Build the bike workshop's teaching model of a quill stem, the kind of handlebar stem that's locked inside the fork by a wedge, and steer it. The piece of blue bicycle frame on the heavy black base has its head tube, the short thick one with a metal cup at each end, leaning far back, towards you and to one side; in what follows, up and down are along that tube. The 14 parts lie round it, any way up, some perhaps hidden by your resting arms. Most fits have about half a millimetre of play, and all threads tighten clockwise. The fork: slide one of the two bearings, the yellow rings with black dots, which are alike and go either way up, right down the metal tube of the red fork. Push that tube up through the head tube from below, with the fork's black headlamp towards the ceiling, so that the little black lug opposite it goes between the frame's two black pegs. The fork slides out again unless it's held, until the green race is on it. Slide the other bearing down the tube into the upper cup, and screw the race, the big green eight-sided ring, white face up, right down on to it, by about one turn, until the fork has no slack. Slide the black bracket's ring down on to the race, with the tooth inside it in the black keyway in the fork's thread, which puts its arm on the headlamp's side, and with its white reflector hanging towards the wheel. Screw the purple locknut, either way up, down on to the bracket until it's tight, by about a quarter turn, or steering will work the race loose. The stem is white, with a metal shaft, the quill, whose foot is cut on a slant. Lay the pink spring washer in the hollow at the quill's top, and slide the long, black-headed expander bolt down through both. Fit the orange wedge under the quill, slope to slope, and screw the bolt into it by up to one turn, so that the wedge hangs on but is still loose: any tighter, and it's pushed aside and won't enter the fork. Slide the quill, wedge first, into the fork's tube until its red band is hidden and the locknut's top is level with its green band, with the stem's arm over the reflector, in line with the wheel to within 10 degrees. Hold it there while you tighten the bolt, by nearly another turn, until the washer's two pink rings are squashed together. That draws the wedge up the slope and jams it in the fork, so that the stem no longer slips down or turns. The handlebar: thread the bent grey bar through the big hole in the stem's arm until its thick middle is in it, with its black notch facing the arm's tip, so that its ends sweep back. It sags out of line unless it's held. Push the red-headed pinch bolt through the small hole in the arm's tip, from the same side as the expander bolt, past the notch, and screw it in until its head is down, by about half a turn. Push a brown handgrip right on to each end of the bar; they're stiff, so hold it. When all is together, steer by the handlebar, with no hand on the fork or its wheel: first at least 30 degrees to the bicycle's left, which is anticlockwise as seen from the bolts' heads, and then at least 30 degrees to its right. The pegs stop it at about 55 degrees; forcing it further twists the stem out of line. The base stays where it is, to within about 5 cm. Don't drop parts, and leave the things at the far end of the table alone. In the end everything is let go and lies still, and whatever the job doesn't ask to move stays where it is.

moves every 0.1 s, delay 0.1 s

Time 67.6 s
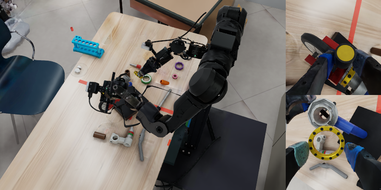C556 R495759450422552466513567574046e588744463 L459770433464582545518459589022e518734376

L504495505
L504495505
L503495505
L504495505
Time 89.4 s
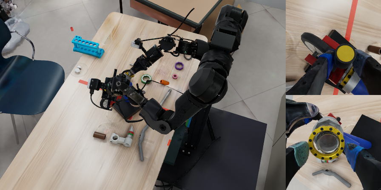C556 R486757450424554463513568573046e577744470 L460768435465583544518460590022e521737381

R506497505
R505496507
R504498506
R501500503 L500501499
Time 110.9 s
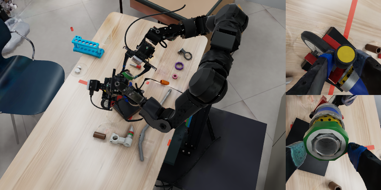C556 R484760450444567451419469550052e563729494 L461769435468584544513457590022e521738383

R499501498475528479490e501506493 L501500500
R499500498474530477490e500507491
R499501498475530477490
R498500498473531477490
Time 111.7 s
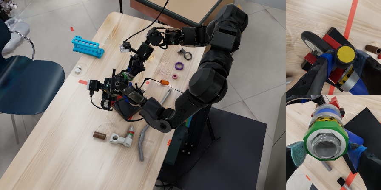C556 R484761448447566448501562578052e564737483 L460769435467584544512458590022e521738383

R498500499474531477490
R498500499475528479490
R497500500477526480490
R498500500487515489490e498506479
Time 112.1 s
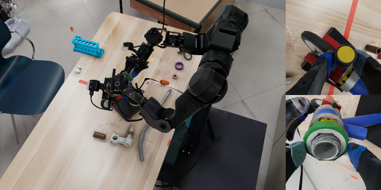C556 R483760447446565446545576548052e564740476 L460769435467584544512458590022e521738383

R499500501496505497490e499503487
hold
L500499501
hold
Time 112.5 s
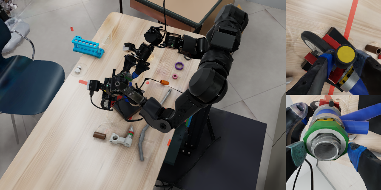C556 R483760447446565446553576538052e564741472 L460769435467584544512458590022e521738383

R499500501500502500521
R499500501500501500521
R500500501513486512516
R501500499526471523500
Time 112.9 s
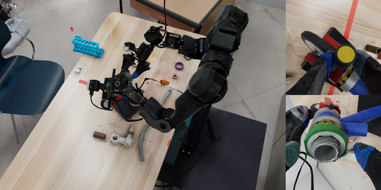C556 R482760447445564447545577546071e564740474 L460769435467584544512458590022e521738383

R502502500531467526500 L500500500
R501500499531466526500
R501500500531466526500
R500499500531466527500
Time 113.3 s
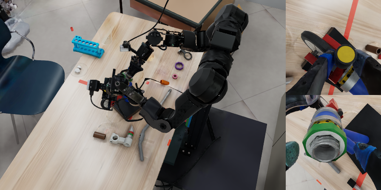C556 R483761448445566449484552584071e564737482 L460769435467584544512458590022e521738383

R501500499531466527500
R502500498530466527500
R502500499530465526500e498490514
R502500499530465526500
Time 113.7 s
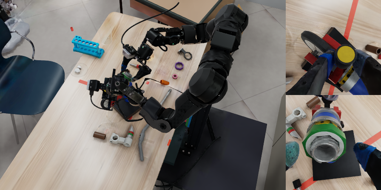C556 R482761449443565450432496573071e564733489 L460769435467584544512458590022e521738383

R501500498530466526500
R502502499530466525500 L500501500
R502502499530466525500e491474523
R502502500530466526500e489470524
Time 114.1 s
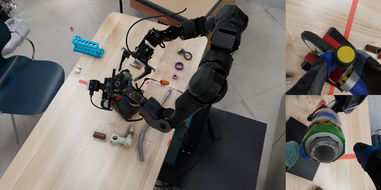C556 R482760448442564449420443519071e562727495 L460769435467584544512458590022e521738383

R503503502532466526500 L500501499
R503503500531466525500
R502502500531466525500
R502502500531466525500
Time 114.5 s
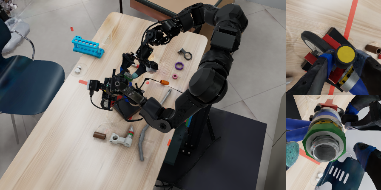C556 R482760448442564449449423461071e558718501 L460769435467584544513458590022e521738383

R502502501527471522500e498495502
R502502501522475519500e501501500
R502501499514483512500
R502502500510489507500
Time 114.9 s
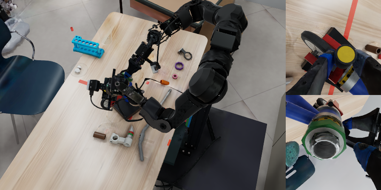C556 R482760448442564449499437422071e557715503 L460769435467584544513457590022e521738383

R501502501506494504500
R501502500502497502500e505509497
R502502500501499500460e505510497
R502502499499501499460
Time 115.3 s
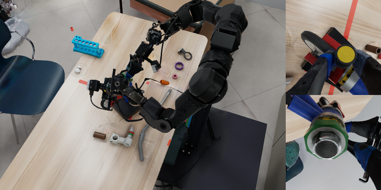C556 R481759449442564449507442419064e557715503 L460769435467584544513457590022e521738383

R501501498499500499460
R501501499499500500460
R501501500500500500460
R501501500500500500460
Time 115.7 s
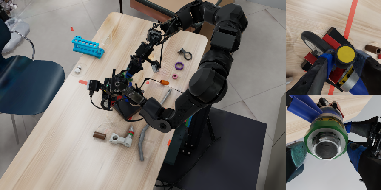C556 R481759449442564449507441419052e557716502 L460769435467584544513457590022e521738383

hold
hold
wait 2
R500501500494507494490 L500500500
R499502499487514488490
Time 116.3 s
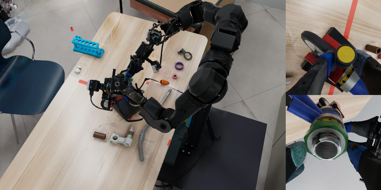C556 R481760449442564449502438421052e558717502 L460769435468584544513457590022e521738383

R499502499480522482490 L500499500
R499501499475528478490
R499501498474529477490 L500499501
R499501498473529477490
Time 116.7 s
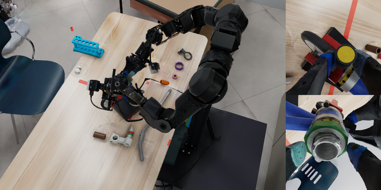C556 R481760449442564450456424453052e560722499 L460769435467584544513457590022e521738383

R499501498473529477490
R498501497473529477490
R498500497473530477490 L501499501
R498500498474529477490 L501499502
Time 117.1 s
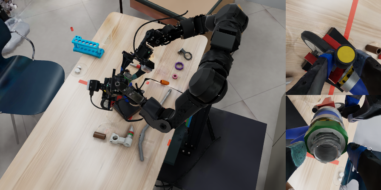C556 R481761449442565450422438510052e562729493 L460769435467584544512458590022e521738383

R499500498474528477490 L501499502
R498500497474529478490 L501499501
R498500498478524482490e500504495 L501499501
R498499498482519486490e498498501 L501499502
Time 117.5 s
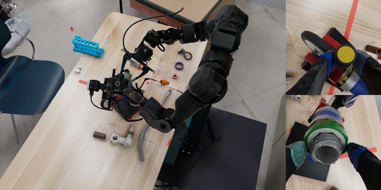C556 R482762448443565450422477558052e563733489 L460769435467584544512458590022e521738383

R499500499485517486490 L501499502
R498499498485517486490
R497498498485517487490 L500499501
R498498499484518487490
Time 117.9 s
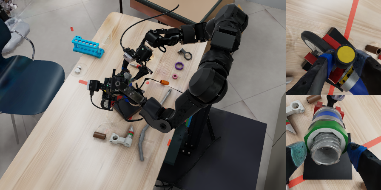C556 R482762448444566450435502576052e563734488 L460768435467584544512458590022e521738383

R498498499484519487490 L500500500
R497498499484518487490 L499500500
R500500500500500500490 L499501499
R500500500500500500490 L499502497
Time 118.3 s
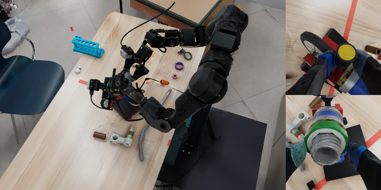C556 R482762447445566450452524584052e563736485 L460769435466583544513458590023e521738383

R500499499498502498490 L499502497
R499499499498502498490 L499502497
L499501497
R497498500495505497490 L499501497
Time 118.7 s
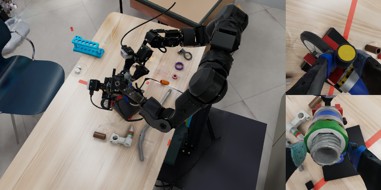C556 R482762447445567450452524584052e563736485 L460769435467583544513457590023e521738383

R495496501492509496490 L499502497
R500500500500500500490 L499502497
R500500500500500500490 L499502496
L499502496
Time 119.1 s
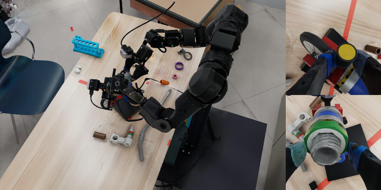C556 R482762447445566450455527585052e563736484 L460769435467583545514457589023e521738383

L499502496
L499502496
R499499500500501500521 L499502497
R499499500500501500521 L499501498
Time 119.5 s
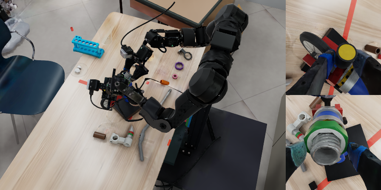C556 R482762447445567450456527585055e563736485 L460769435467583545514457589023e521738383

R500499500500500500516 L500501498
hold
hold
hold
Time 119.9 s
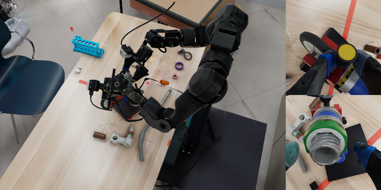C556 R482762447445566450456528586071e564736485 L460769435468583545513457589023e521738383

L500500499
R506493506
R512486511
R518484519501502501500 L500500500
R523486523501504502500
R520491519501504501500 L501500500
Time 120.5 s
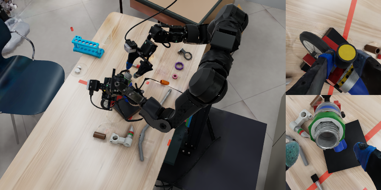C556 R488757452444566451457527586071e569735488 L460769435467583545513457589023e521738383

R520502518502507501500 L501500500
R523510519503511503500
R527516522504513502500 L501500501
R517509512502507501500
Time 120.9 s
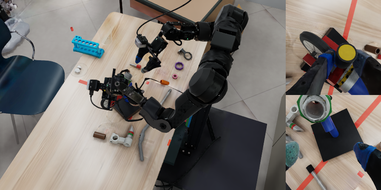C556 R498760461436567462469523592071e583734492 L460769435467583545513457589023e521738383

R516508513502507502500
R519509520503511504500
R528517523503512502500
R517509513502507501500
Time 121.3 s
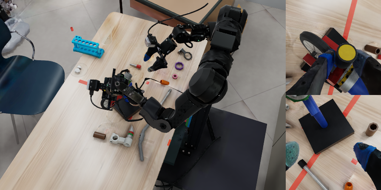C556 R504764466430565471479520596071e593732492 L460768435467583545513457589023e521738383

R517509514502507501500
R520509519503511504500
R528518523504513501500e532489489
R517510512502507500500
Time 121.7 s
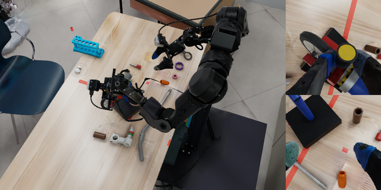C556 R514770474425564485493515599071e605728490 L460768435467583545513457589023e521738383

R516509513502508501500
R519510519503511504500
R528517521503512502500
R518511515502508500500
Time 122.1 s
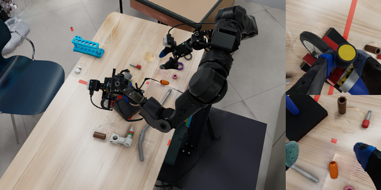C556 R520772479421561495503512599071e612725487 L460768435467583545513457589023e521738383

R518511515502508500500
R520512521503511503500
R529519523503513501500
R518512515502508501500
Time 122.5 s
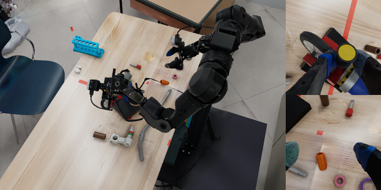C556 R529778486420559509518509598071e618722483 L460768435467583545513457589023e521738383

R518511515502508501500
R521512521504511503500 L500500500
R529518523504513501500
R519511515502509500500
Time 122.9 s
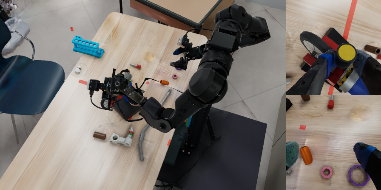C556 R536783493420556522531507595071e621721478 L460768435467583544513457589023e521738383

R518510516502508501496
R522512521503511503500
R530518524503514501500
R519512515502508500500
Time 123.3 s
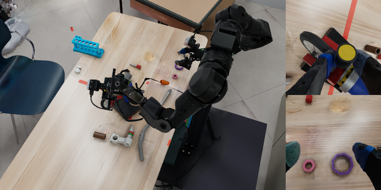C556 R543787499422553533542504591068e622721474 L460768435467583544513457589023e521738383

R518510515503508501500
R522511520504511503500
R527516522503513501500
R518510517502509501500
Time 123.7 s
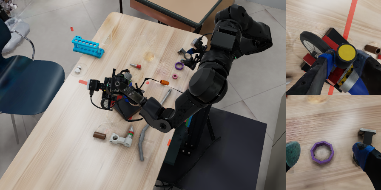C556 R553793506427550547555502583068e622723470 L460768435467583544513457589023e521738383

R514508514502507502500
R513507514503507502500
R513508513502507501500
R510505511501505502500
